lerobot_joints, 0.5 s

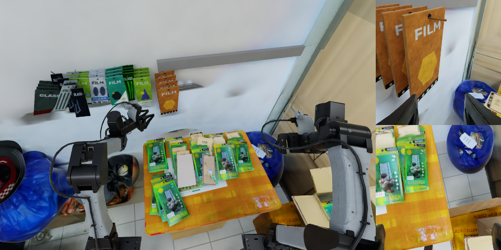R joints -13 77 99 -84 -6 -12, 275 -359 312, 47 -1 -88, 0 -100 1, 98. L joints 2 120 71 43 47 1, 549 206 188, 71 -71 -7, -70 -71 6, 43. Camera -84 39 869, 63 -3 -77, -2 -100 2
{"right_j1.pos": -13.5, "right_j2.pos": 77.3, "right_j3.pos": 98.6, "right_j4.pos": -84.0, "right_j5.pos": -5.7, "right_j6.pos": -12.0, "right_grip.pos": 100, "left_j1.pos": 1.9, "left_j2.pos": 119.5, "left_j3.pos": 70.6, "left_j4.pos": 43.3, "left_j5.pos": 46.8, "left_j6.pos": 1.0, "left_grip.pos": 44}

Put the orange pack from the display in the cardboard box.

{"right_j1.pos": -13.5, "right_j2.pos": 77.3, "right_j3.pos": 98.6, "right_j4.pos": -84.0, "right_j5.pos": -5.7, "right_j6.pos": -12.0, "right_grip.pos": 100, "left_j1.pos": 2.0, "left_j2.pos": 125.2, "left_j3.pos": 78.0, "left_j4.pos": 46.1, "left_j5.pos": 50.6, "left_j6.pos": 0.4, "left_grip.pos": 43}
